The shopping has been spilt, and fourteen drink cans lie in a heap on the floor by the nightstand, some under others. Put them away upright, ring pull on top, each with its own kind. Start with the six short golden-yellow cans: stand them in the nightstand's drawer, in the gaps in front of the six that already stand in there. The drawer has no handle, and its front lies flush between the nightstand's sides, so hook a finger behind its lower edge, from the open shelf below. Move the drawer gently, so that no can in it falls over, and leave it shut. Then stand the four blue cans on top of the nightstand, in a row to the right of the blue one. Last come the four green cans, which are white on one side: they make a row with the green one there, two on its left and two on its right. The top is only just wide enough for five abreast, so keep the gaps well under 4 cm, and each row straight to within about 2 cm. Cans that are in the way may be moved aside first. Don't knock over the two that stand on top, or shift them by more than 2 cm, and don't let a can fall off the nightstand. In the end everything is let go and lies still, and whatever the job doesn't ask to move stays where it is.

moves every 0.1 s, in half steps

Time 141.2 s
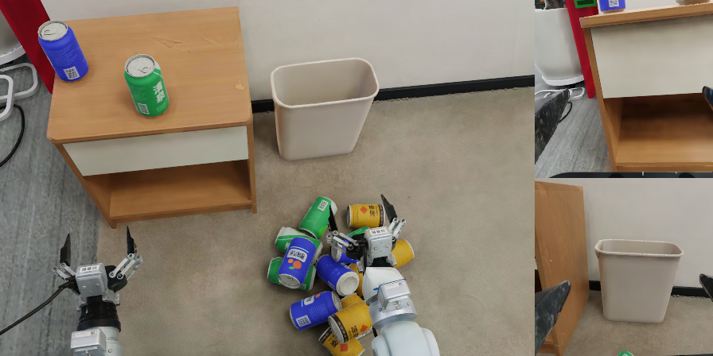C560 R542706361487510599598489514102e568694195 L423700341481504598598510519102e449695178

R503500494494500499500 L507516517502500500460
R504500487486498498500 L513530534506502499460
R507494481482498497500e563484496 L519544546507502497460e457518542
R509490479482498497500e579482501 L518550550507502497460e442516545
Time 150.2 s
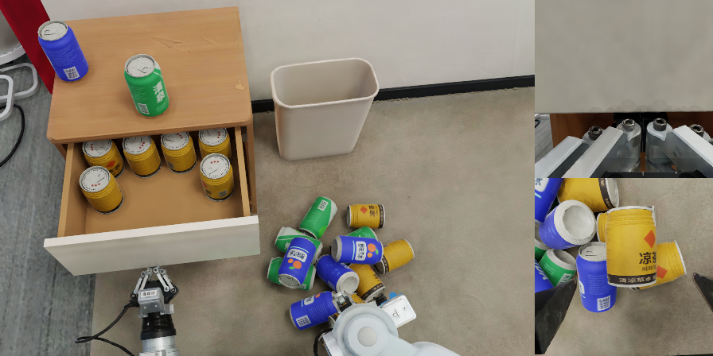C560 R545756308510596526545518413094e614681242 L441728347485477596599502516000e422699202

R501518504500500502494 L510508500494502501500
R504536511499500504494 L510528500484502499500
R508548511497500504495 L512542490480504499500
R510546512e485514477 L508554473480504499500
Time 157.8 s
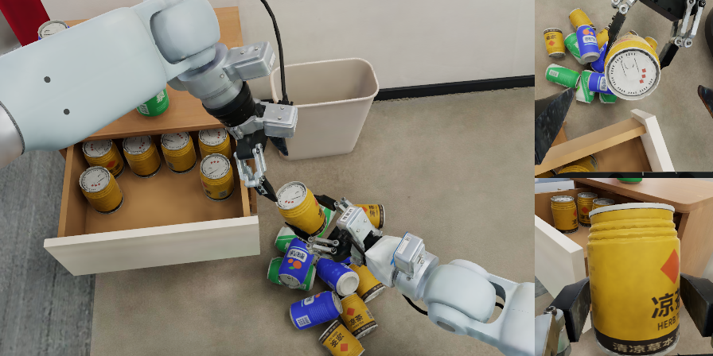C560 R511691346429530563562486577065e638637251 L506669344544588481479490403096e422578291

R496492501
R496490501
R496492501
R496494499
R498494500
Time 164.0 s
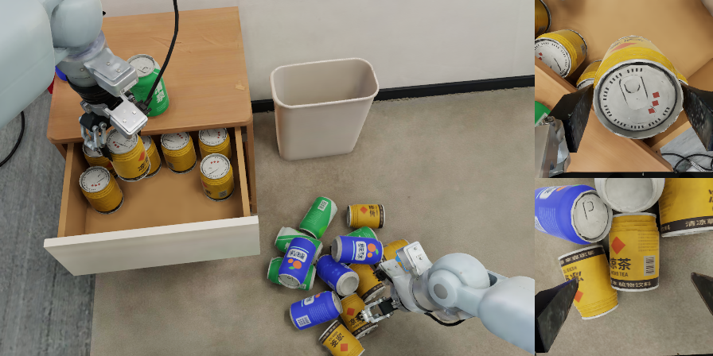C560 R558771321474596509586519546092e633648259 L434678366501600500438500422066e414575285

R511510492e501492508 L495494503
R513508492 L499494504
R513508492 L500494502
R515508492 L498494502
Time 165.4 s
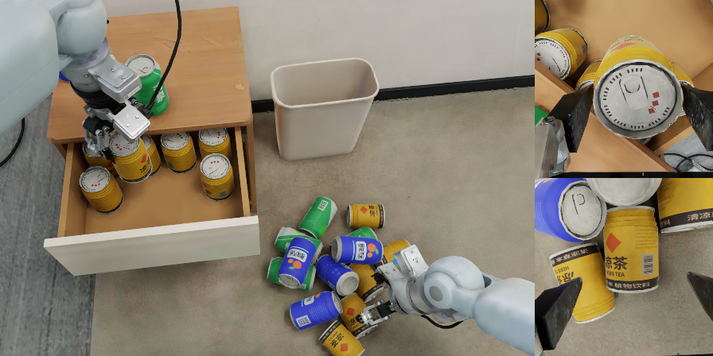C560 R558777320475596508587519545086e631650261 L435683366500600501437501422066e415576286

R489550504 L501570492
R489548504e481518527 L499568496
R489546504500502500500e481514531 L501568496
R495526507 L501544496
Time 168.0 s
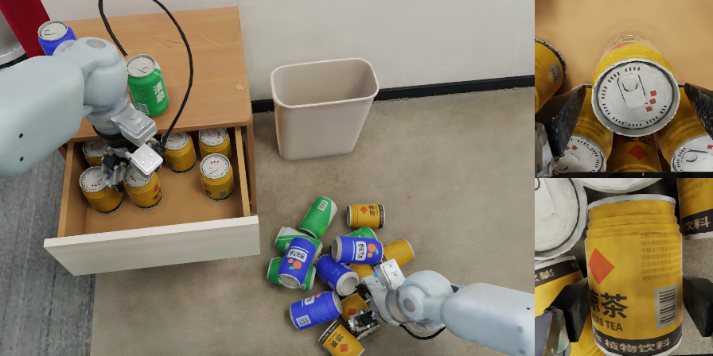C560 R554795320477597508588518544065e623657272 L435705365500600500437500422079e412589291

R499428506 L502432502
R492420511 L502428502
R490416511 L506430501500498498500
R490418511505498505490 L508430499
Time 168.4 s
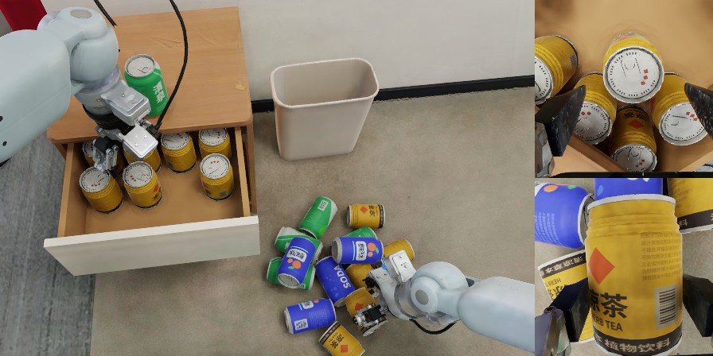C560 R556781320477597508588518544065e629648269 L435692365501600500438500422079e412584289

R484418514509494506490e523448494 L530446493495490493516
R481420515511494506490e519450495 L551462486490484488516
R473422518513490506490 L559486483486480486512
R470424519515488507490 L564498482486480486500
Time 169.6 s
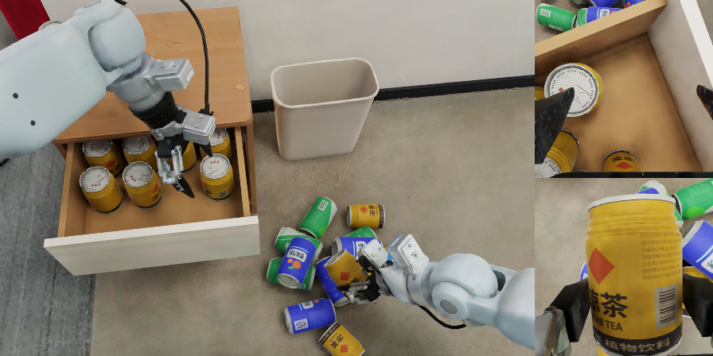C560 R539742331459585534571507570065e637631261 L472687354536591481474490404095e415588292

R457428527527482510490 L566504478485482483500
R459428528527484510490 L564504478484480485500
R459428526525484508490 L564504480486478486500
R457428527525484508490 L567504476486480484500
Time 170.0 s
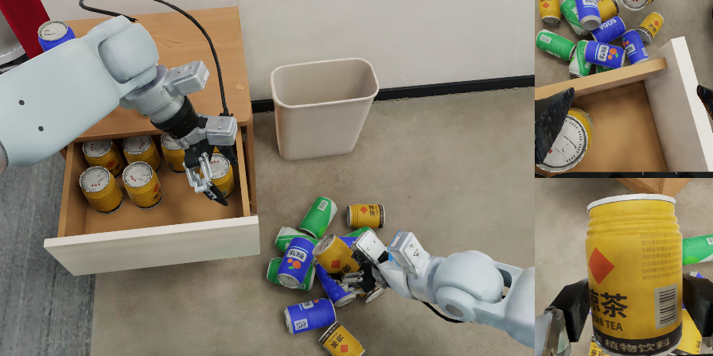C560 R532729335450576542562498578065e638628259 L486687350549585478487483402095e414592293

R457426527525484510490 L565504474485480483500
R459428526525484510490 L565504476484480485500
R463432526523484508490 L560504478486482486500
R466440521519486507490 L552502480488486488500
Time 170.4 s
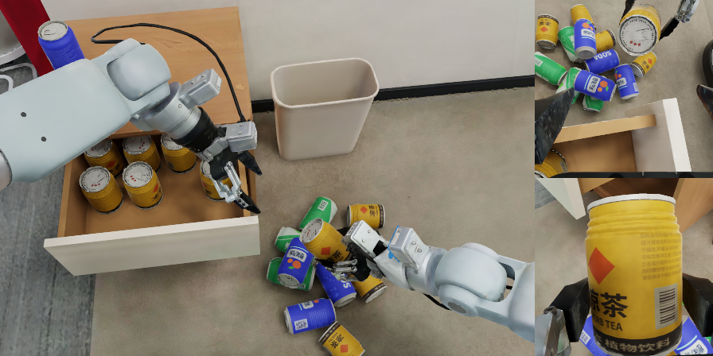C560 R525718339441566547554489584065e638627258 L498687346560577478498474403095e412596293

R472448520517490507490 L539502484489488490500
R484466514512494504490 L524500492495494495500
R484472510510494504490 L518502491497496495500
R484470512510494504490 L521500493495494495500e488518498
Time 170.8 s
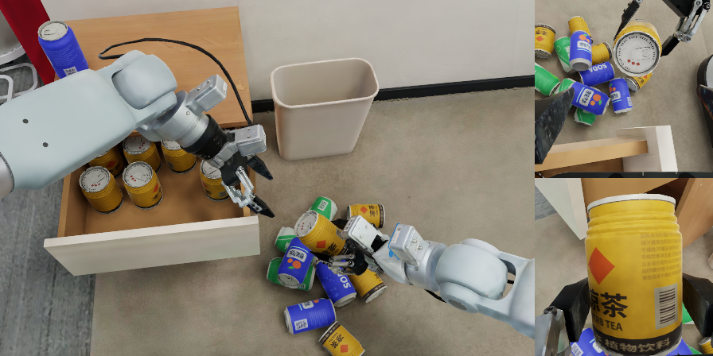C560 R523713341438562548550484585065e638626258 L504687345564573478502470405095e411598293

R484468512509494506490 L522502491495494495500e488520498
R484470512509494506490 L519500493497494495500
R488474510508496503490 L515498492497494495500
R490476513508498501490 L513500494495496495500
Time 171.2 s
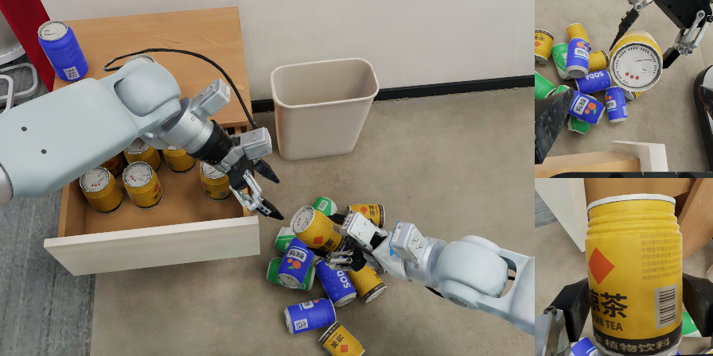C560 R521709342435559549548482586065e638626258 L507688344568571479505468405095e409601293

R488476510508496501490 L513500494494496497500
R486474510508496503490 L515500496496496497500
R489478508506496503490 L513498496
R493484507 L505500497
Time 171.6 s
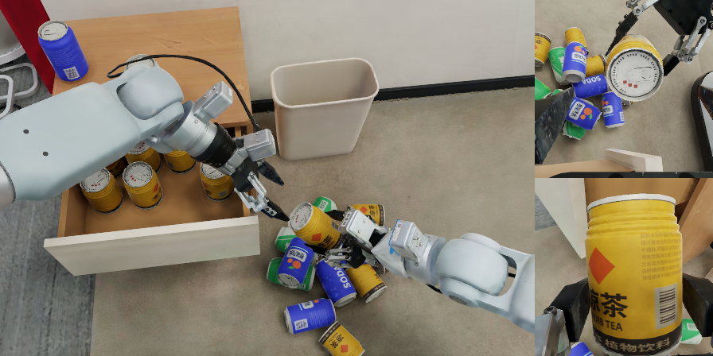C560 R520707343434557549547480586065e638626258 L509688343569569479506466406095e409602293

R495488505
R495488505
R495488505
R495492503
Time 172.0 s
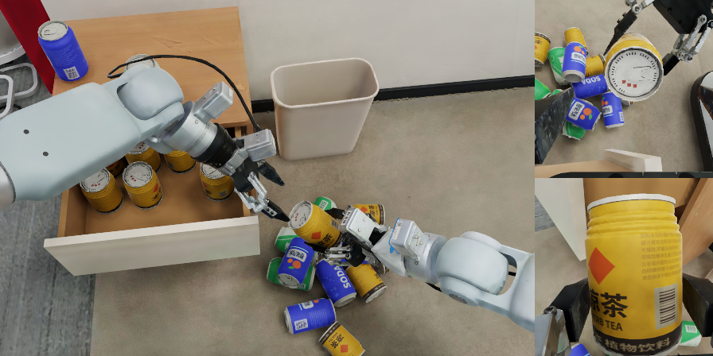C560 R519706343434557549547480586065e638626258 L509688343569569479506466406095e409602293

R496496501
R498498500
R498498500
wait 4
L515518494
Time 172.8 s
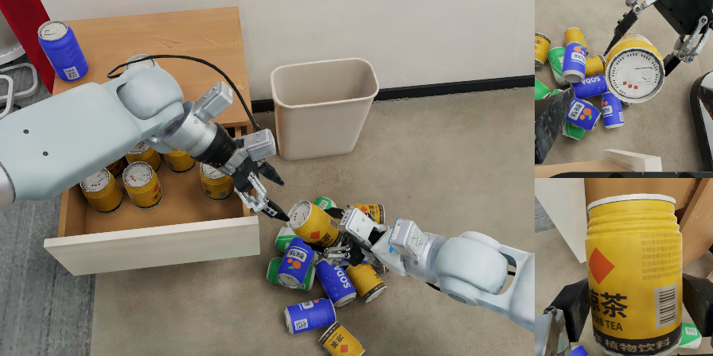C560 R519706343434556549547479586065e638626258 L509688343569569479506466406095e409602293

L530536489
L541544482
L543538483
L534530487498502498488
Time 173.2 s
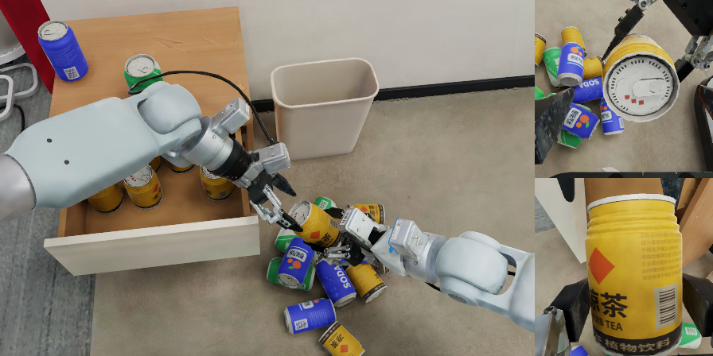C560 R519706343434556549547479586065e638626258 L516695341569569479506465406094e412606295

L528524488500502498488
L517516495500500498460
L513506496500500500460
L509504497500500500460
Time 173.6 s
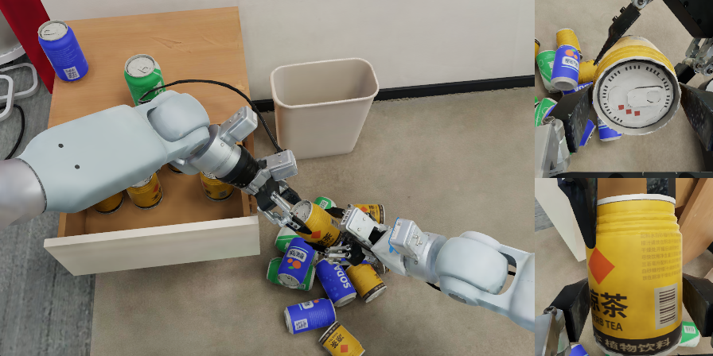C560 R519706344434557550547479586065e638626258 L519698340570568478506464407066e413608296

R496498497 L506504501502500500460e498510500
R496498499 L504502501502500500460e498510500
R496496497 L504502501502500500460
R498496498500500502538 L504502501
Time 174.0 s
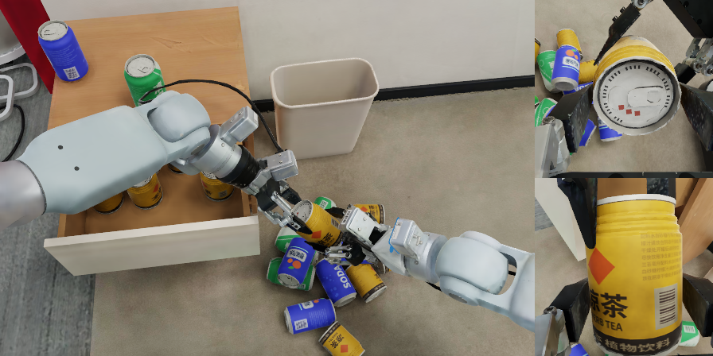C560 R519706344434557550547479586066e638626258 L519698340570568479506465407066e412609296

R499494496500500502538 L504502501
R520506487500500500533 L487484504
R550524482498502498515 L472462508502504500490
R565542474497502495500 L467438517507510507490
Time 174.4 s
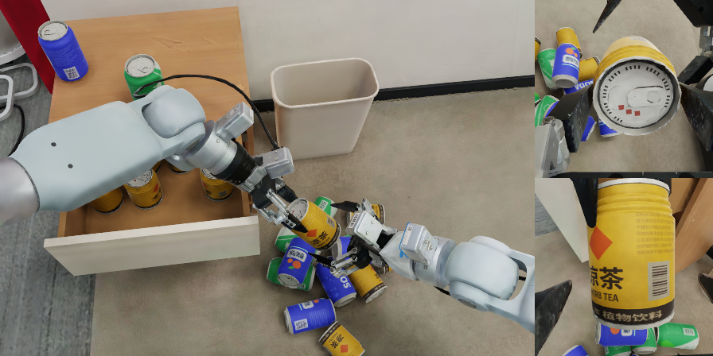C560 R522705341432554550546479586101e639623255 L515695340568570478504466406066e412606295

R568548471495502495500 L473428518512514512490
R558560469488508488493 L485422516516518513490
R546570467481512483493 L486424514516520515490
R526570464479510480494 L477428516515522517490
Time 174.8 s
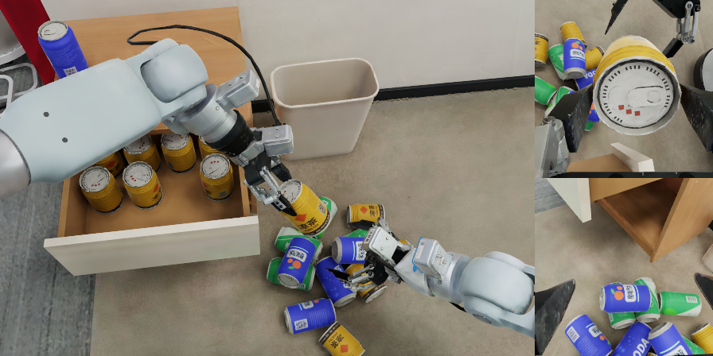C560 R531715336439563548549482585095e640621252 L511681342558578476494474404066e416594295

R520572465477512480500 L468430523517524517490
R514570464477512480500 L454448531519524517490
R514570462477510480500 L446460536519524517490e519466495
R516570462477512480500 L435480536517522517490e511480496
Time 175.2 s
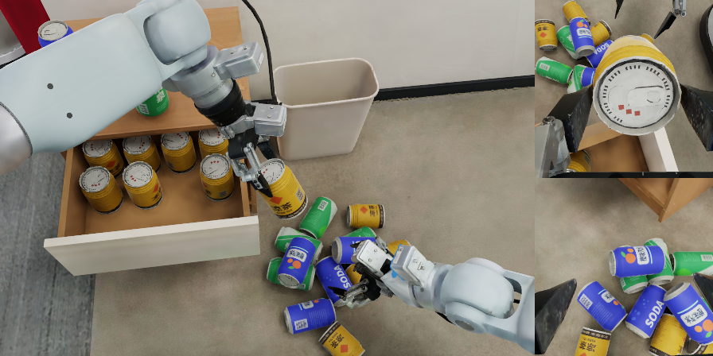C560 R533727330452577542554487584094e639625256 L501673347543587477480485403066e421586294

R518572462477512478500 L437490536518520515490
R517572460477510478500 L436500534516518515490
R516570462477510480500 L436502532514518514490
R520572463477512480500 L434502534514518514490
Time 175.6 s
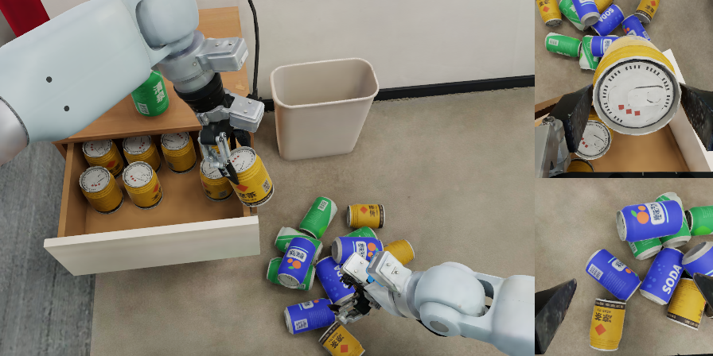C560 R535739324466588533558492581094e636632262 L487674353530594481467492406066e422584293

R522572465477512478500 L436502534516518515490
R522572463477512478500 L434502534515518517490
R522572465477512478500 L434502534514520516490
R524572463477512478500 L434502534514520514490
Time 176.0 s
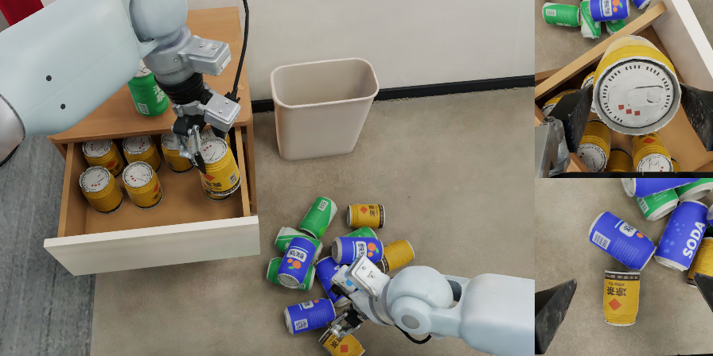C560 R537752316480596521565497576094e631639271 L474676359517598487455497411066e423582293

R525568470478510476500 L434502534514518514490
R523544484486504484500e470488560 L460498522509510508490
R522538489490502486500 L464498520509508508490
R525542482486506484500 L460498524511512510490
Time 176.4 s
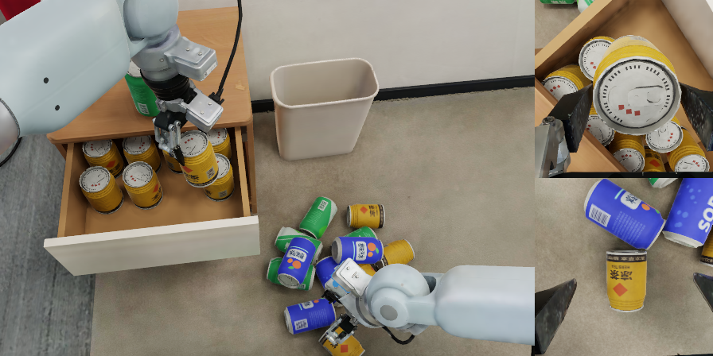C560 R539761312490599512568498573094e624639283 L465677363509599493447499416066e422581292

R520546479486506484500 L456498521511512510490
R520530489494504489500 L473498514505506505490
R520524489493504491500 L478498511504504503490e505488495
R518526487491504490500e476488535 L478498513505506505490e505486495
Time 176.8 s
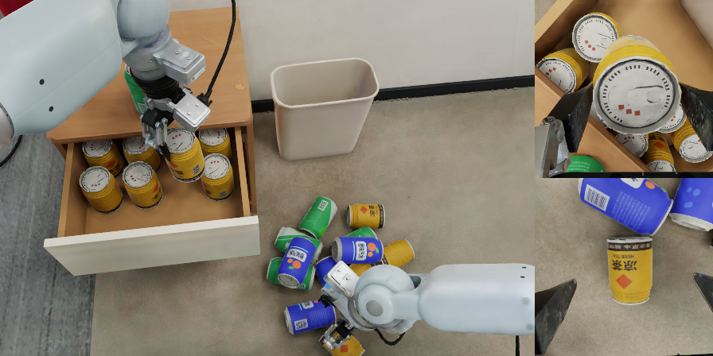C560 R539766310496600506570499571094e620641288 L459678366505600496442500418066e422580291

R516526488491502490500e471482542 L476496512507506507490
R521520495495502491500 L484496510505506505490
R521520495495502491500 L485498508504504503490
R518520491495502493500e477488527 L482498509504504503490
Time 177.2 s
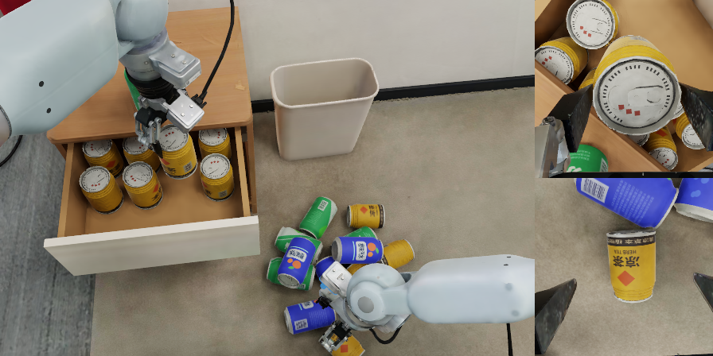C560 R540769308499600503572499570094e615639294 L456678367502600499439500421066e422579291

R518520489495502493500e472482534 L482496509504504503490
R521518493495502491500 L484496510504504503490
R519514497495502493500 L489496508
R514508498 L495496505
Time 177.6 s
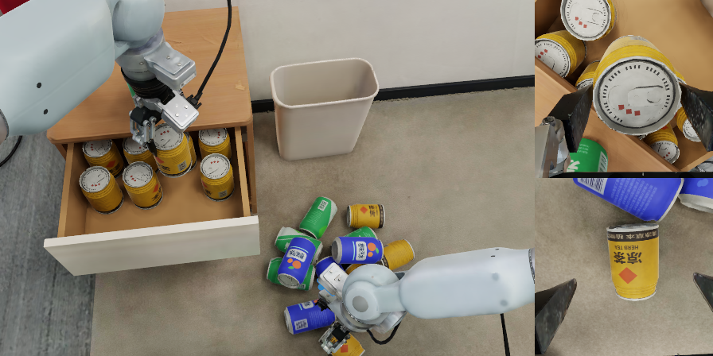C560 R541771307501600500572499569094e612637298 L454678368501600500438500422066e422579291

R515506496 L497494506
R512504498 L497494506
R512504498 L497496504
R513506496 L497496504
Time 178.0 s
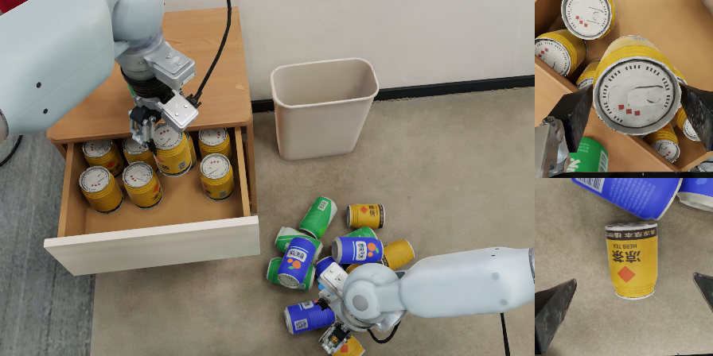C560 R541771307502600500572499569094e612637298 L453678368501600500438500422066e422579291

R511504498 L497496504
R507504497 L498496502
R504502499
hold
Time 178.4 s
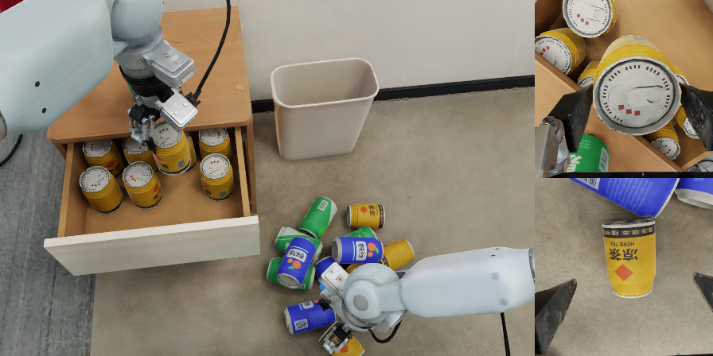C560 R542771307503600500572498569094e612638298 L453677369501600500438501422066e422579291

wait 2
R500520498500498500493 L501526496
R500540498500498500493 L503552494
R498550498500500500495 L502568490
R500550500e461508530 L501570492
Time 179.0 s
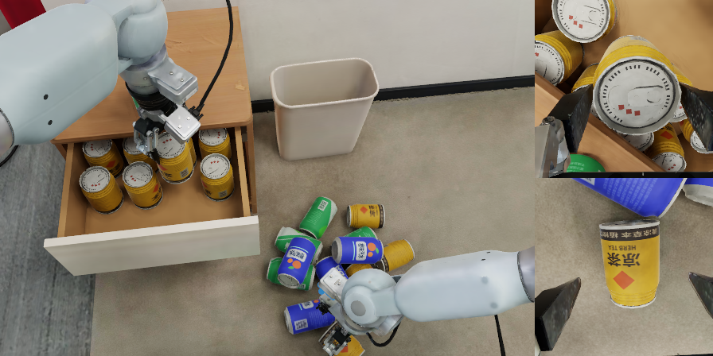C560 R542779307502600499572499569088e609641299 L453687368501600501437501422066e421582292

R500550500e456504535 L501566496
R503546505 L501566496
R503528507 L503542496
R500526500 L503536496e490528509
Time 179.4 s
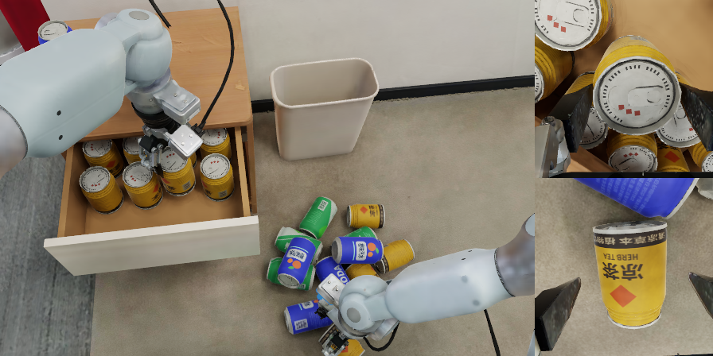C560 R542786307503600499572498569088e603642304 L453697368500600501437501422066e421587294

R498528502e471504517 L502534500e489530508
R498530500e466504521 L505540497
R501518504 L504526499
R501514506 L504518501
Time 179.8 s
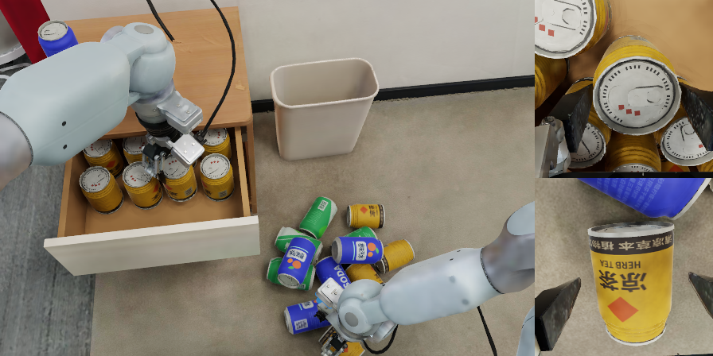C560 R543791307503600499572498569088e598643306 L453703368501600500437501422066e420591295

R497516504 L502518500
R496518499e478504511 L502520500
R498516500e478502513 L502518500e491522503
R499514504 L502516500e489524502
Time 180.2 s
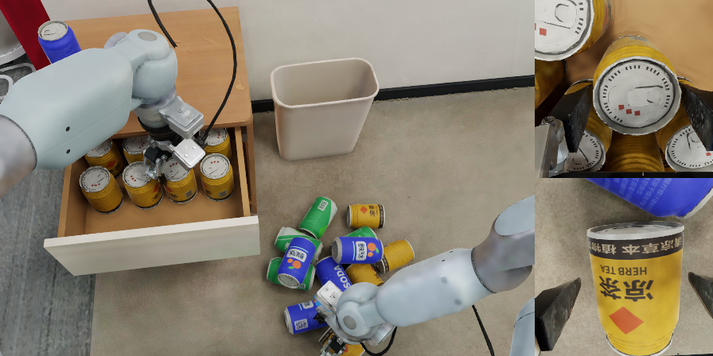C560 R542795306503600499572498569088e596644307 L453706368500600501437501422066e420593296

R499512508 L505514497
R495510503502498500460 L502508498500500500515
R496510499500498500460 L502506498500500500515
R496506499500500500460 L502506498500500500513
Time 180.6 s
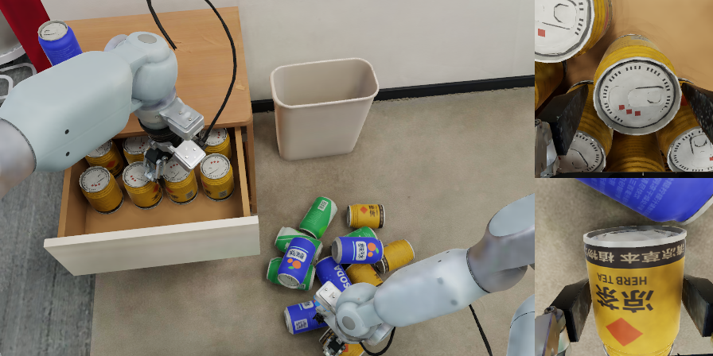C560 R542796307503600499572498570065e594645308 L453706368500600501437501422077e419595296

R498502502500500500460 L503506496
R498502502500500500460 L503506496
R498502502502500500460 L503504496
hold
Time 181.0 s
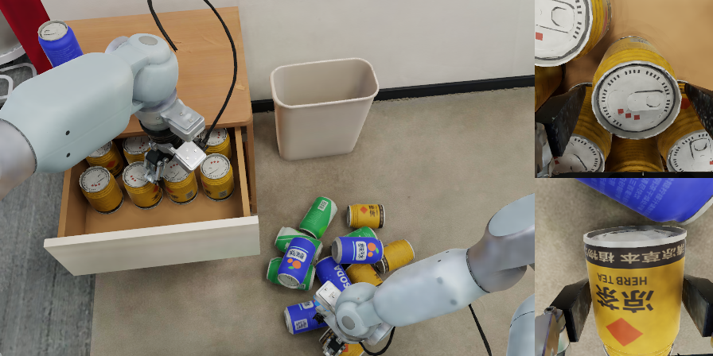C560 R542796307503600499572498569065e594645308 L453707368500600501437501422079e419595296

Re491498505
Re491498505
hold
R500478502 L500478500
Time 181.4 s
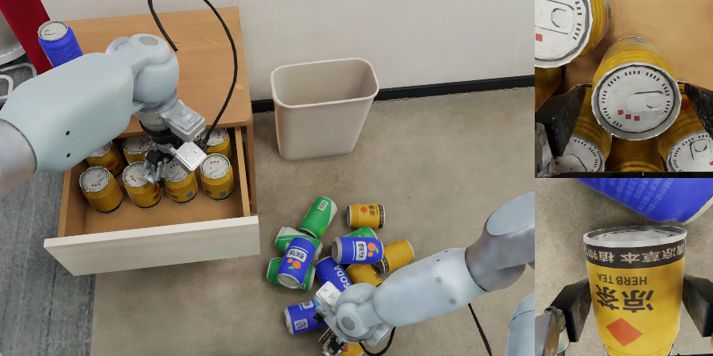C560 R542796307503600500572498569065e594644308 L453707368500600501437501422079e419594296

R500454502 L500458500
R496432501 L499438504
R489426502 L500434502
R489424502 L502434500
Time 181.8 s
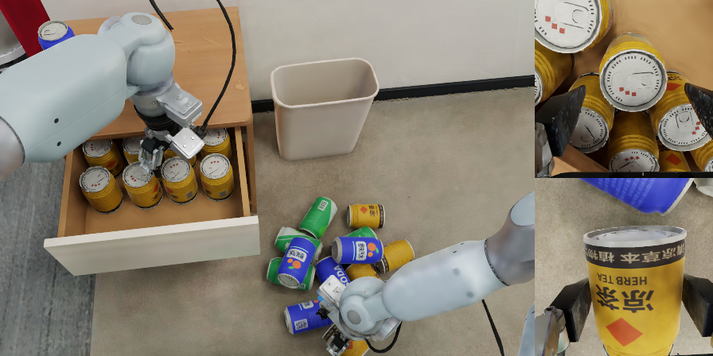C560 R543784307504600500572497569065e599637308 L453696368500600501437501422079e418589294

R489424506499500504490 L502434498500498498500
R484424510498504510490 L511438492506496491500
R482426513500508512490e532440489 L516440486509492485500
R479426519499512516490e535440483 L529452474511490480500
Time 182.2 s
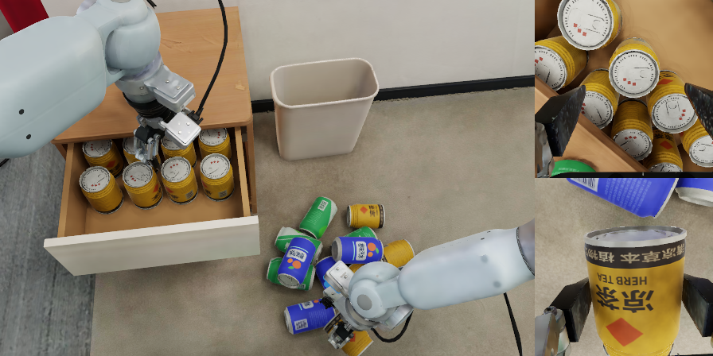C560 R542770308498600498575503566065e606627305 L456685366507600506442509419079e412583288

R476426522499514520490 L538462468516488476500
R477430529498520524490 L539470458516488474500
R473432530497522528490 L542474456514488474500
R470432534497522530490 L541474458514488474500
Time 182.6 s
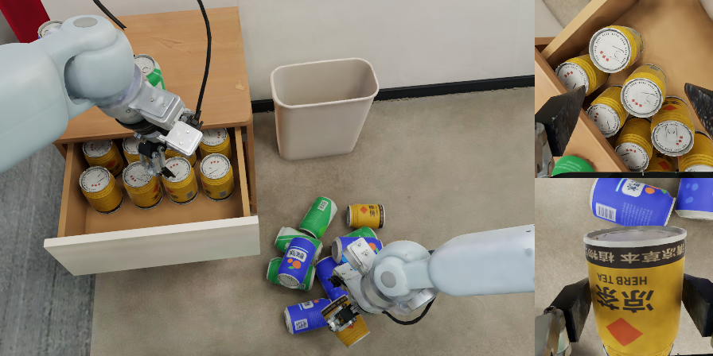C560 R538758312481598497582518554065e616619297 L463679360524595519454528416079e398580277

R470432536497524530490e544472455 L541474458516488474500
R468432537499524530490e538476456 L541476458516488474500
R470432538499524530490 L544480456514488474500
R472434532497524530490 L542484456514488474500
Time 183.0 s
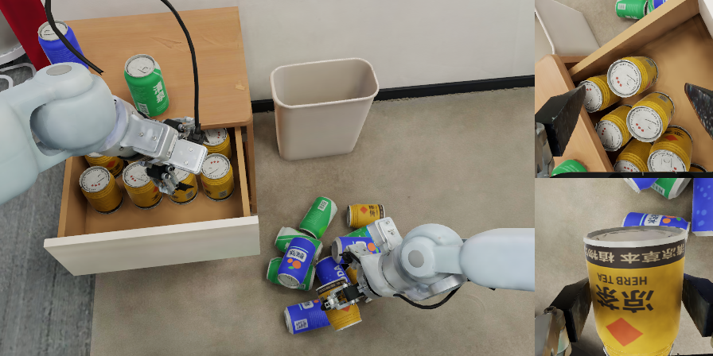C560 R533746318461592499585537538065e625616287 L471675354538586534469546417079e386583266

R470432536497524530490 L542486456516488474500
R470432538499524530490 L542492456516488474516
R470432538499524532490 L542498454514490474516
R470432536499524532490 L542504454512490474512
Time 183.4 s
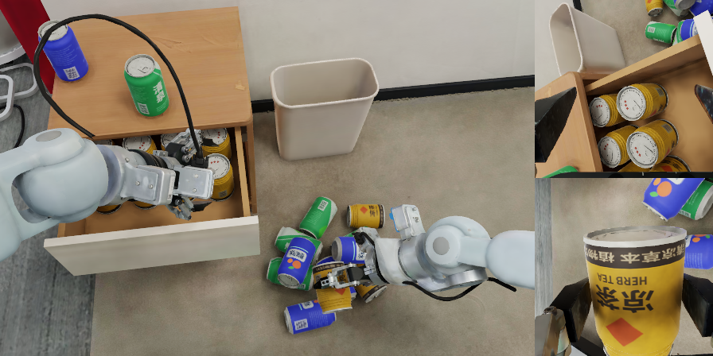C560 R527734323442582505580555522065e631615278 L479673348548573549487561422094e377590257

R471432538499526530490 L542506454514488474500
R471430538497526530490 L542512454514488474500
R468428533497524532490 L542516452513488472500
R470430536499524530490 L540522454512488474500
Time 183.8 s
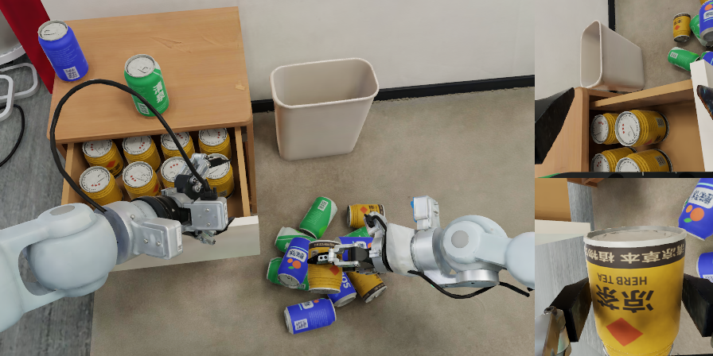C560 R523721330429568515570572505065e634616271 L487674342555556562507571430095e372600253

R472432532499524530490 L538526454512488474500
R471432528497522530490 L538530454512488474500
R471432530497522530490 L538534456512488474500
R470432532497524532490 L540536454512488474500
